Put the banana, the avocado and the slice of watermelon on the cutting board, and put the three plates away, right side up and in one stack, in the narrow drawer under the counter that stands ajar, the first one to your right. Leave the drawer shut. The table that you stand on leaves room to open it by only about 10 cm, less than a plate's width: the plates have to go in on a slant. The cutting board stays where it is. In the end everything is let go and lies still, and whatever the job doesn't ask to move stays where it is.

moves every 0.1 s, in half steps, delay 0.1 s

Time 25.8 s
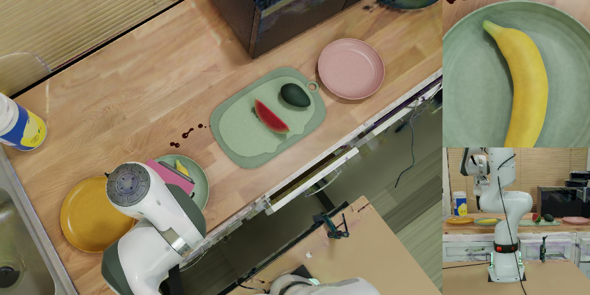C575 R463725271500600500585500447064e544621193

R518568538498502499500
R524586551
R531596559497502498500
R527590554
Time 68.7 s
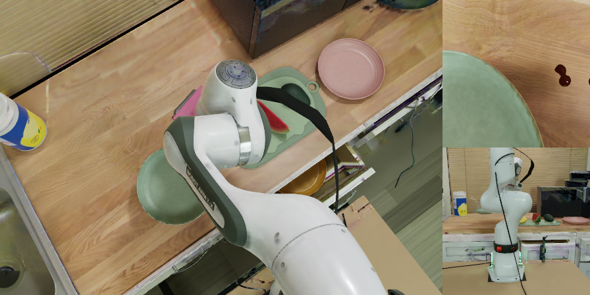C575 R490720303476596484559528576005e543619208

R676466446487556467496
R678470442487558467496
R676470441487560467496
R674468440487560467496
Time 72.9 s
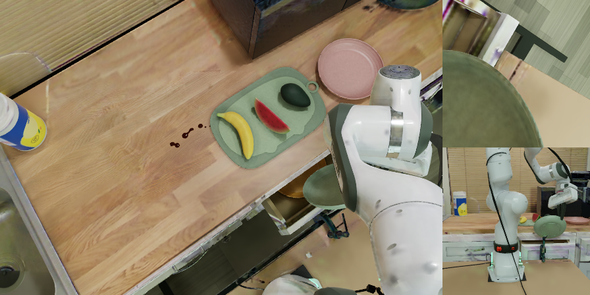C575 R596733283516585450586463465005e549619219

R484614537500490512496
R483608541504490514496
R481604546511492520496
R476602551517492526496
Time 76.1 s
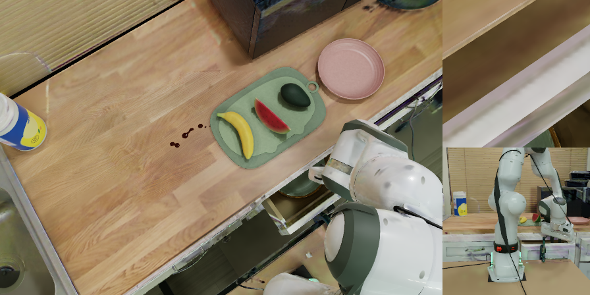C575 R583780306486591539599515501027e560626243

R507504488
R501500494
hold
hold
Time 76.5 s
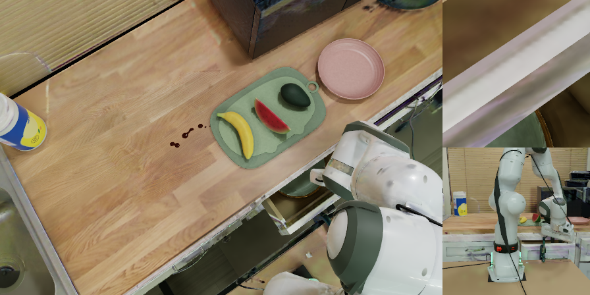C575 R584781305487591538599514500027e561626243

hold
hold
hold
hold
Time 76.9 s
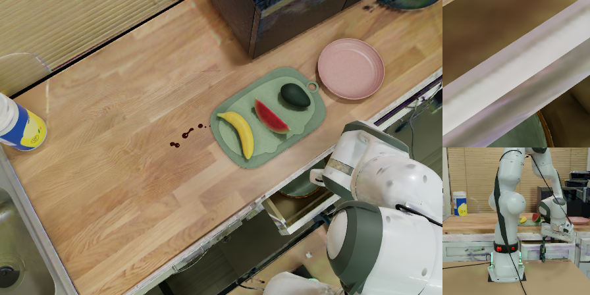C575 R584781305487591538599514501027e561626243

hold
hold
hold
hold
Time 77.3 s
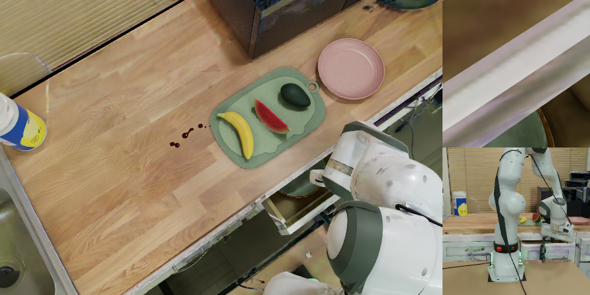C575 R584781305486592538599514501027e561626243

hold
hold
R501486498
R503476495
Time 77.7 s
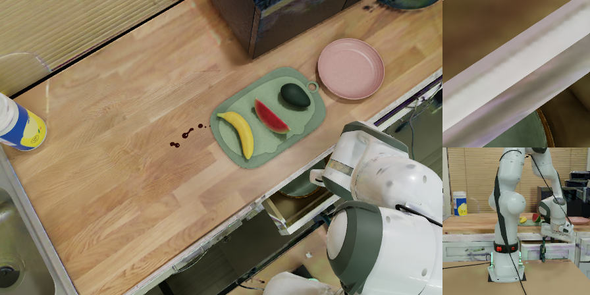C575 R584781304486592538599514501027e560626242

R506452490
R508432486
R509404480
R508382474
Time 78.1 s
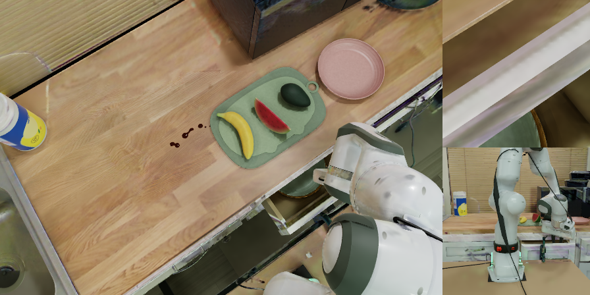C575 R586774304488592536599513501027e556623234

R509362484500500509500
R509348496497498514500
R512338516490496522500
R517332530485494526500
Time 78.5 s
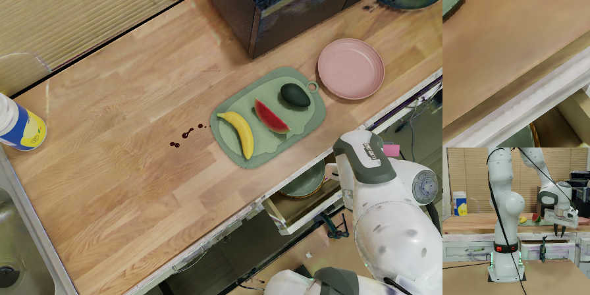C575 R588754304483593533598517503027e546619218

R526342552484492528500
R535352568481490529500
R542386588483486525500
R551414605483484522500
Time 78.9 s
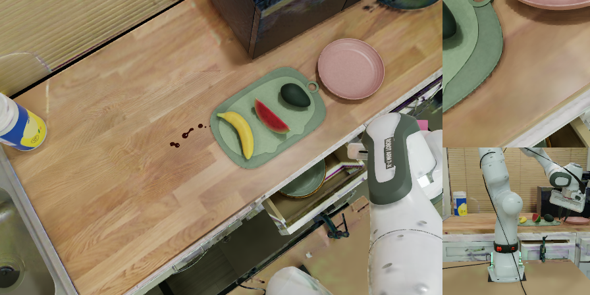C575 R591729310472593526596528505027e543619213

R560454626485480519500
R569486642487478515500
R577518661489474512500
R579538673491472508500
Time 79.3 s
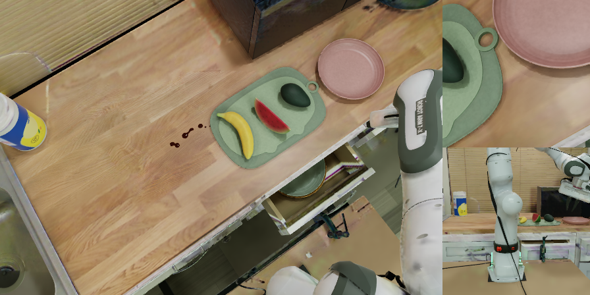C575 R600721326468593518594531512027e554621225

R576550681493470505505
R576554686494468503505
R576552686495468502505
R577552684496468502500
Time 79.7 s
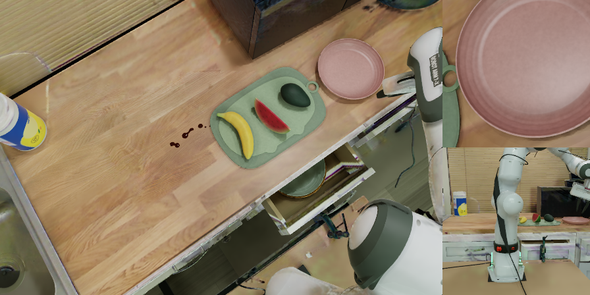C575 R611727349468594512593529523032e570630245

R570548669496472502500
R565546652496474502500
R550538618498478503500
R537532592498482503500
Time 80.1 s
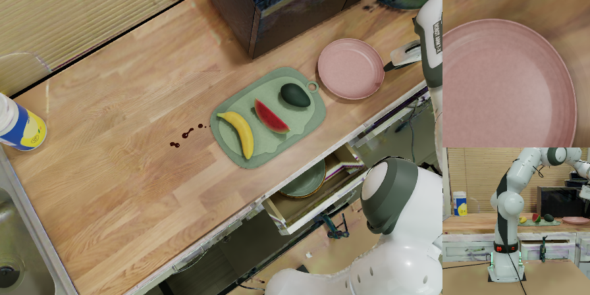C575 R620731369469595507590527533033e581644261

R521524560498486503500
R511518538498490503500
R502514524500492504500
R499512518500492504500
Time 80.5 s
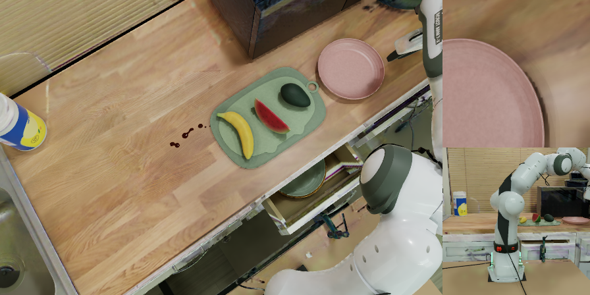C575 R623733375469595506590527535033e585654268

R497512514498492503500
R496512511497492505500
R498512512501494503500
R504506514
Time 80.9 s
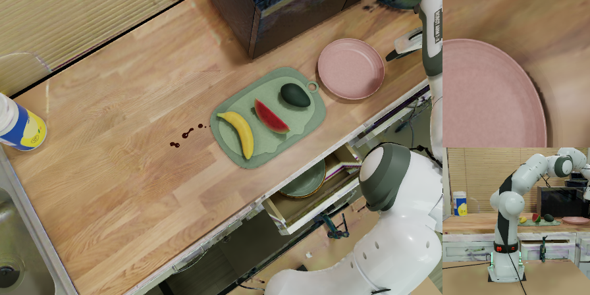C575 R622734375467594504589529536033e586656269

R506498510
R504490505
R502488501
R499492497
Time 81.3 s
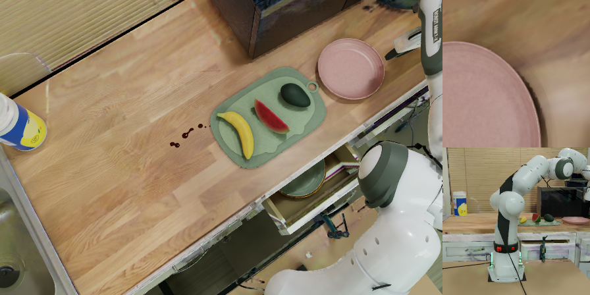C575 R623735377467594505588529538033e586658270

R498496496
R496498495
R495498497
R495498497
R496498495
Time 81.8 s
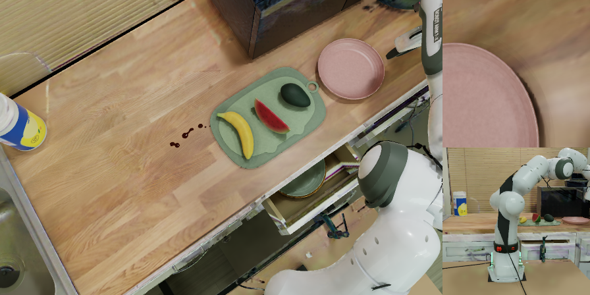C575 R623734377467594505588529538033e586658270

R496500495
R498500495
R498500495
R498500495
R498498496
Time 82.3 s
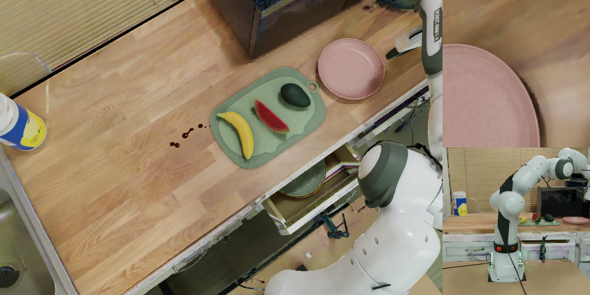C575 R623734377467594505588529538033e586658270

hold
hold
hold
hold
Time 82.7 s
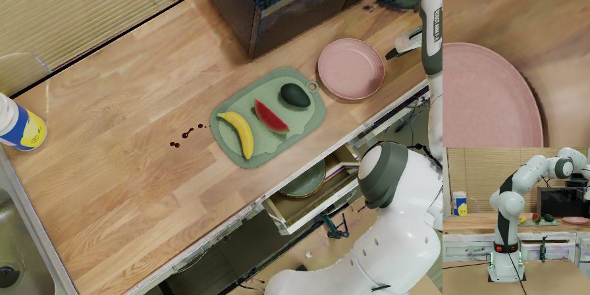C575 R622734376467594505588529538033e586657270

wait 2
R499504511
R494506519
R486516533
R480526544
R481544542
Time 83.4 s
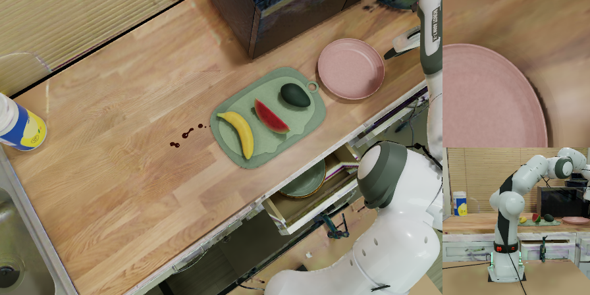C575 R620734377467594504587529539033e585658271

R485558535
R493562528
R497558521
R498548515
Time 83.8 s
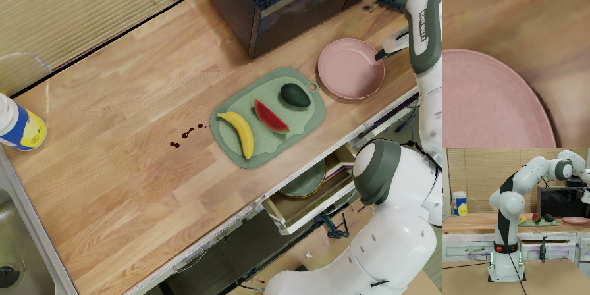C575 R617742379466594503587530539033e585660272

R498540512
R498526512501504498495
R498518515501504498495
R500512516503504499493
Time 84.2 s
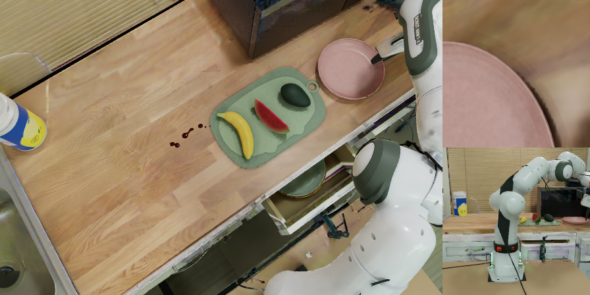C575 R617746379466594503587530539029e585660273

R502510517503504499493
R503510515503504499493
R503510515503504499493
R501510514501504498493
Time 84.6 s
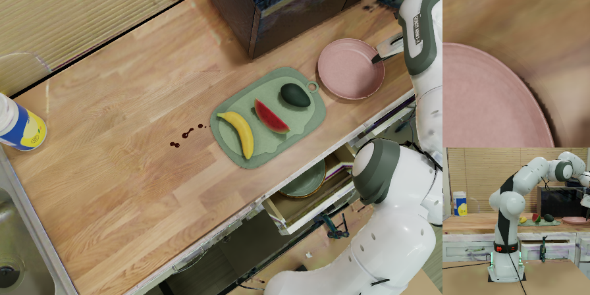C575 R617746379466594504587530539019e585661273

R500508512500502500493
R500504509500502500493
R501500507500502500495
R502496508500502500495
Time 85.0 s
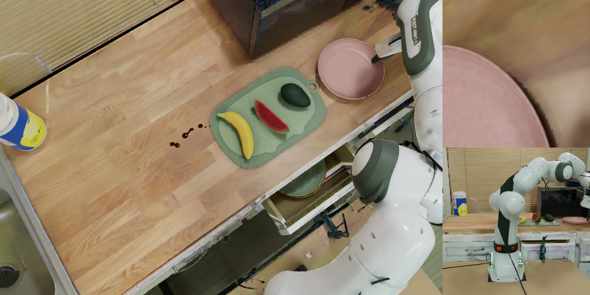C575 R617747380467594504588529538010e585661273

R502496505500500500495
R502498504500500500495
R503502499500500500495
R502506497499498502506
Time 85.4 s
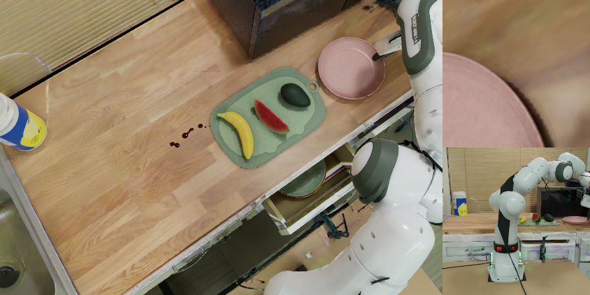C575 R617746381467594505588529537008e585662273

R502506497
R502506497
R503506495
R503504495
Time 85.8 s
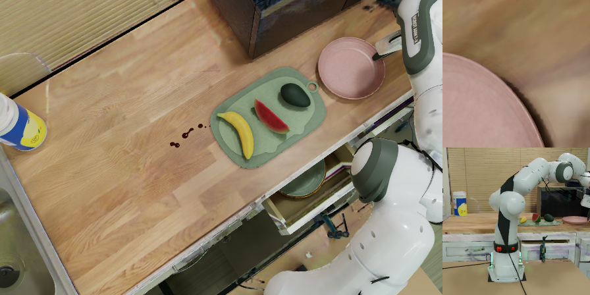C575 R617747381467594505588529537008e585662274

R501502494
R500500496
R500500496
R500500496
R500500496
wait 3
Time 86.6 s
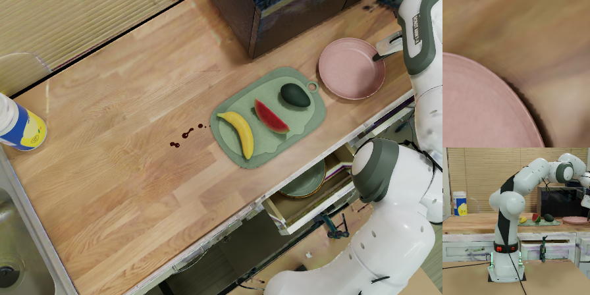C575 R617747381466594505588530537008e585662274

hold
R499488497499500497490
R499476497
R499440497
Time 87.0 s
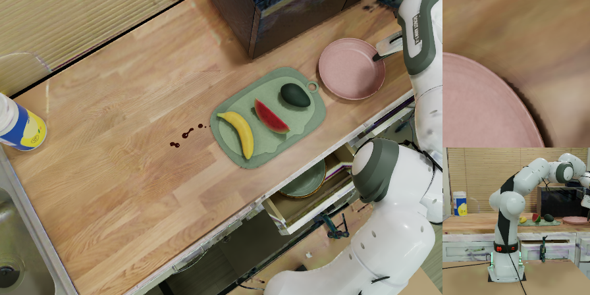C575 R617747381466594505588530538008e585662274

R499404497
R500376488498504496493
R497362480495506493494
R494368453488514484500
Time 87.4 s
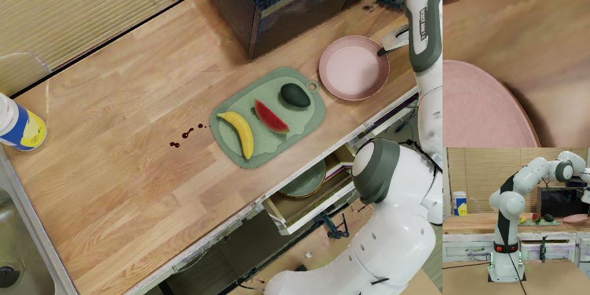C575 R617735380466594504587530540005e584659272

R488378429482520478500
R480396390474530469500
R472412355467536461496
R463422327461540455496
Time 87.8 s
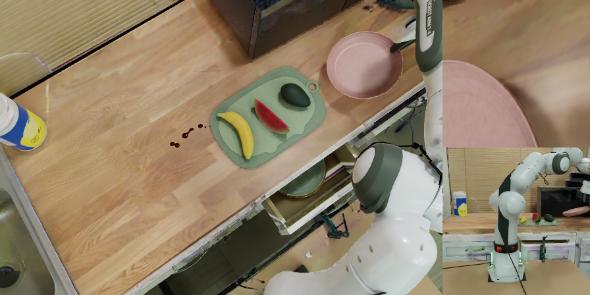C575 R618720370478598497593522530005e578648266

R458428311459544451496
R457430301460546449496
R458432299462546449496
R461434298464544450496
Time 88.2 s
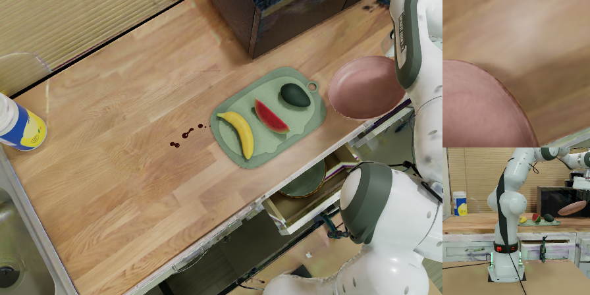C575 R614711346500597476600502510005e567634254

R463436302465544448496
R462448308470544451496
R461458314476542454496
R456484326485542462496
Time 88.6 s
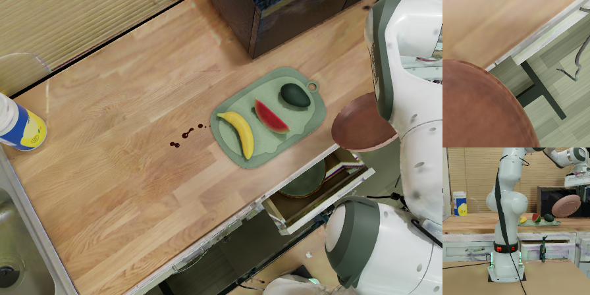C575 R611704324515590458598482495005e559626242

R455504332494540469496
R449532342507540476496
R445554349515540481496
R444568367524536486496
